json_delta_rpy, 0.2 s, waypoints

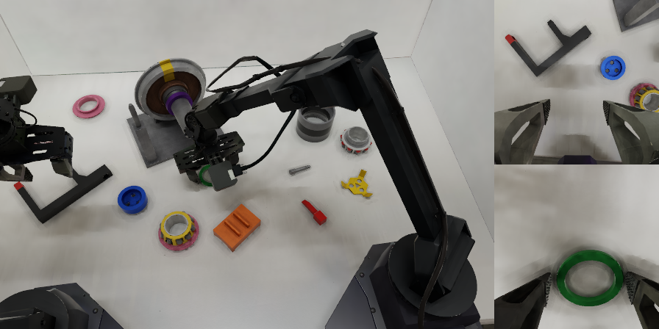R 343 18 13, 0 0 -100, -27 96 0, 67. L 259 293 204, 16 1 -99, -2 -100 -1, 62. Camera -119 -3 715, 56 -8 -83, -15 -99 -1

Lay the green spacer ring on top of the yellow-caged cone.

{"right": {"position": {"x": 1.1, "y": 0.2, "z": -2.0}, "rotation": {"roll": 0.1, "pitch": -0.1, "yaw": -0.5}, "grip": 0.40}, "left": {"position": {"x": -0.2, "y": 0.3, "z": -0.1}, "rotation": {"roll": 0.0, "pitch": 0.1, "yaw": -0.1}, "grip": 0.93}}
